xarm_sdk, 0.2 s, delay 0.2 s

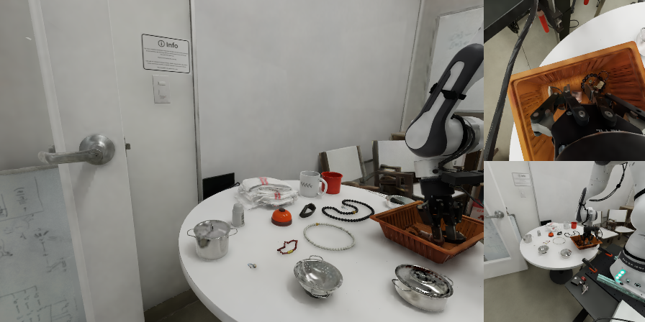R 374 -186 37, -29 24 -93, 64 77 0, 38. Camera 430 639 403, 61 -75 -25, -78 -63 1
arm.set_servo_cartesian([374.1, -185.5, 36.7, -180.0, -22.0, 140.5])
arm.set_gripper_position(378)

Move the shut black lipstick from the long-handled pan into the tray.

arm.set_servo_cartesian([385.2, -205.1, 96.4, -176.4, -18.5, 128.9])
arm.set_gripper_position(382)
